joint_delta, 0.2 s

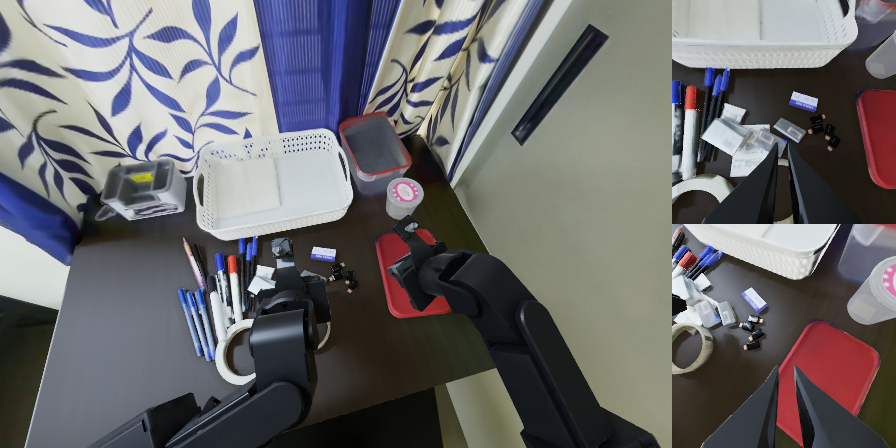R joints 9 14 16 -118 -19 19 69, 402 -88 74, 42 43 -80, 66 -75 -5, 17. L joints -4 -16 -58 118 -11 67 -71, 373 87 72, 63 1 -78, 13 -99 10, 11. Torso joints 63. Base. Camera 220 24 553, 50 0 -86, 0 -100 0

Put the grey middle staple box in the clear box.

R481486534502514511533506 L488484525518503496484504 B500500499
